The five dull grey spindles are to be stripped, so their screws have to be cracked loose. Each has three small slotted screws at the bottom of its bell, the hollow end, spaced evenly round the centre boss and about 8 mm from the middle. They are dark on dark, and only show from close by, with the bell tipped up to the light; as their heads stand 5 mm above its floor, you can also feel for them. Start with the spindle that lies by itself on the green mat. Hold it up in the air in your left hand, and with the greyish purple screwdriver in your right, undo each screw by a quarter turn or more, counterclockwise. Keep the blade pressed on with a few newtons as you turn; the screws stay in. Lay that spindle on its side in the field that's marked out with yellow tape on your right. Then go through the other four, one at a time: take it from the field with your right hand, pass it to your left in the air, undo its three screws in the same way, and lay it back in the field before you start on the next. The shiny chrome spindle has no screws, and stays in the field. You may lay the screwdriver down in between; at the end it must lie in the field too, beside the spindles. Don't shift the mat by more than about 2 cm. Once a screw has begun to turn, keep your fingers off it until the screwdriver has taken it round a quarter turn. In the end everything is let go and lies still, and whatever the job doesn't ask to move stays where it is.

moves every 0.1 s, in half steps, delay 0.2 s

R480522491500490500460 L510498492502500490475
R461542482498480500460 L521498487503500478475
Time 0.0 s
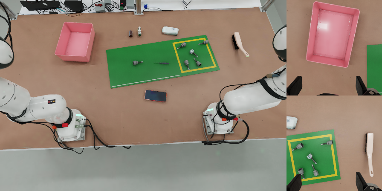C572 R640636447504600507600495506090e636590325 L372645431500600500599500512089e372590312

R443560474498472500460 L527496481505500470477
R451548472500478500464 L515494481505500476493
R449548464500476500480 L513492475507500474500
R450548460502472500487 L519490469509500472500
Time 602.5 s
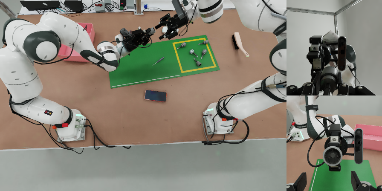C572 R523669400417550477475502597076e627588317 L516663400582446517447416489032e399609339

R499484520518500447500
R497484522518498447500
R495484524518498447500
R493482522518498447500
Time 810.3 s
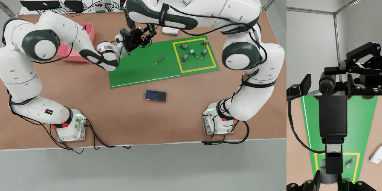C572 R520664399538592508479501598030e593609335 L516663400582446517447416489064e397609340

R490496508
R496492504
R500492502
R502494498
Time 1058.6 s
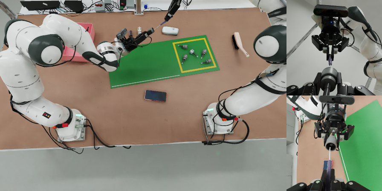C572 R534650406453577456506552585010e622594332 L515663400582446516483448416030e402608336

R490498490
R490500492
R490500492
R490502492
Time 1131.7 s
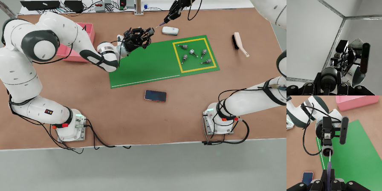C572 R533651404442579483508527596010e629587311 L516663400582446519443426537030e398609339

R498500504
R498502504
R496502504
R496504504
R496504504
R496506504
R496508504
R496508504
R494508506
R494506506
R494504508
R494504508
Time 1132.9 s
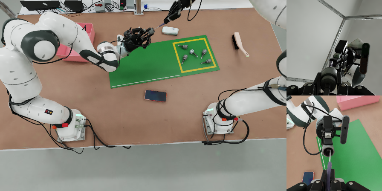C572 R533652404442579482508527596010e629587311 L516663400582446519443426537030e397609339

R496504508
R496504508
R496504506
R496504506
R496504504
R496502502
hold
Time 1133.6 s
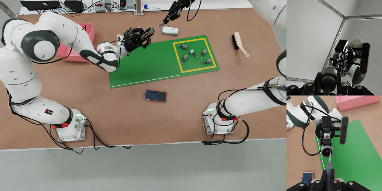C572 R533652405442580483509527596010e629587311 L516663400582446519443426537030e397609339

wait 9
R502496502
R508492502
R512488502
R516484503
R516482503
R514482501
R514486501
R512488499
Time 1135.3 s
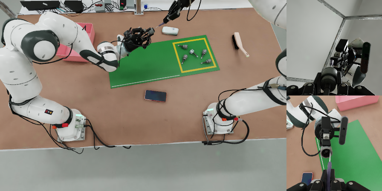C572 R532652405442579483509527596010e629587312 L516662400582446519443426536030e398608339

R510490498
R510490498
R510492498500500502491
R508494498
R508494498
R508496498
R506496498
R506498498
R506498498
R506498498
R506498498
R506496498
R506496498
R506496498
R506496498
R506496498
R506496498
R506496498
R506498496
R504498496
R504498494
R502498494
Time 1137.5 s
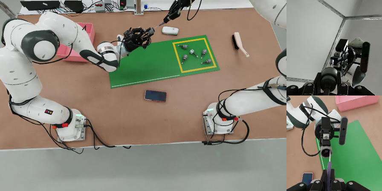C572 R533652405441579483509527596010e629587312 L516663400582446519443426537030e398609339

R502498494
R500500494
R500502494
R498502496
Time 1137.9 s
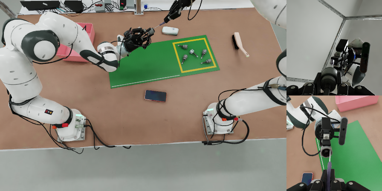C572 R533651405441579483508527596010e629587311 L516663400582446519443426537030e398609339

hold
hold
hold
hold
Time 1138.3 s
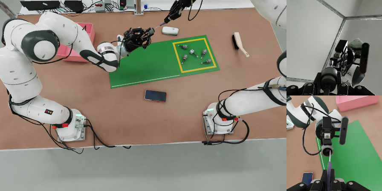C572 R533651404441579483508527596010e629587311 L516663400582446519443426537030e398609339

hold
R496500502
R494500504
R494500506
R494502506
R494502506
R494504506
R494506506
R494506506
R494506506
R492508506
R494508506
R494506508
R496504508
R496504508
R496504508
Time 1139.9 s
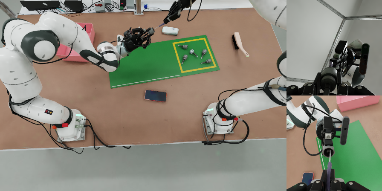C572 R533652404441579483508527596010e629587311 L516663400582446519443426537030e397609339

R496504506
R496502504
R498500504
hold
hold
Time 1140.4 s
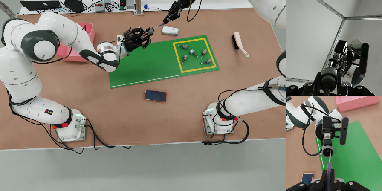C572 R532652405441579483508527596010e629587311 L515663400582446520443426537030e397609339

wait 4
L502500496
L502500496
L502500494
L502500494
R498500500 L502500494
R496502500 L502500494
R496502500 L502500494
R494502500 L502500494
R494504500 L502500496
R494504500 L502498496
R492502500 L502498496
R494502500
R494502500
R494502500
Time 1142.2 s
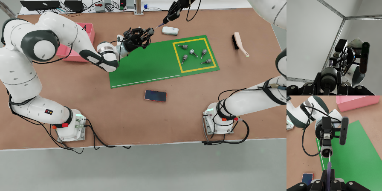C572 R532653405441579482508527596010e629587312 L515663400582446519443426537030e397609339

R494502500
R494502500
R494502500
R494502500
R494502500
R494502500
R494502500508496500491 L502498500490508498490
R494502498514492503491 L500498500480514495490
R496504498520490503491 L500496502468522493490
R496504498522488505491 L500498502464524493490
R498504496524488505491 L500496502460526492490
R500504492526488505491 L502496500460526492490
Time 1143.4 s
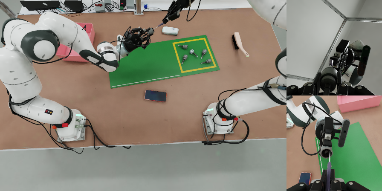C572 R531653405441579483504523597010e628587312 L515663400582446519444431546030e397609339

R500504490526490505491 L504496498460528492490
R502506488526490505491 L504496496460528492490
R505506486526490505491 L506498494460528492490
R505506486526490505491 L506498496460528492490
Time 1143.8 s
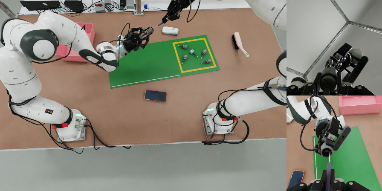C572 R531653406440579487496513599010e629587311 L514662401582446520447444564030e396609339

R504506488526490507491 L508498496460528492490
R506506488526490507491 L506498496460528492490
R506508488524492507491 L506498496460528492490
R506508488524492509491 L506498496458530492490
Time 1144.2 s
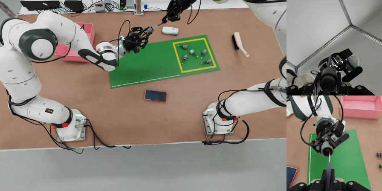C572 R531653406439579491488502599010e630586308 L514662401582446520454459579030e395609340

R506508488524492509491 L506498496458530490490
R506506490524490509491 L506496496460530490490
R506506490524490509490 L508498496460528490490
R506506490524490507490 L508498498460528490490
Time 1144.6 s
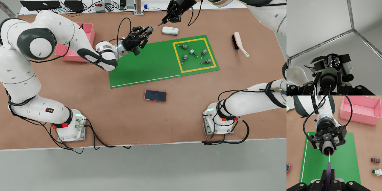C572 R531653406438578495482491598010e631586305 L514662402582446520463477590030e394608340

R506508490524492507491 L510498498460528492490
R506508490524492509491 L510498498460528490490
R508508490526492509490 L510498498458530490490
R508506490524490509491 L510498496458530490490
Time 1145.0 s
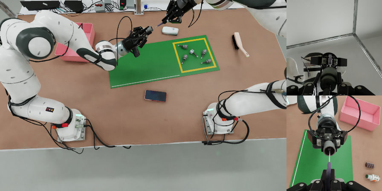C572 R531653406436577499475480595010e632586303 L513662402582447520475498597030e393609341

R508506490524490507490 L512498497460530490490
R508506492524492507491 L512498497460530490490
R508506492518496507490 L512498499470522493490
R510506492512500506491 L512498497482514495490
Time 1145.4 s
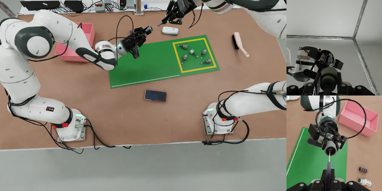C572 R531653406434575503469469590010e632586301 L513662403582447520487518598030e392609341

R510504492508502504491 L514496497490510498490
R510504492506502504491 L514496495492508498490
R510504494506502504491 L514496497494508498490
R508504494504504504491 L514496497494506498490
